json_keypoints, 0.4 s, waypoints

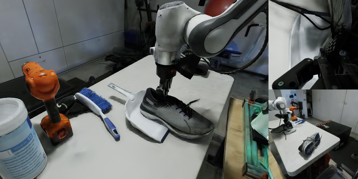R 438 225 68, -5 -5 -100, -4 100 -5, 19. Camera 291 750 451, 40 -74 -54, -87 -50 3
{"arm": {"points": [443.9, 230.9, 187.9, 438.7, 205.2, 69.2, 437.1, 243.9, 67.3]}}

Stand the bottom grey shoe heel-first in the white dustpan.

{"arm": {"points": [445.2, 231.2, 188.7, 439.3, 215.1, 69.5, 438.4, 235.5, 68.6]}}
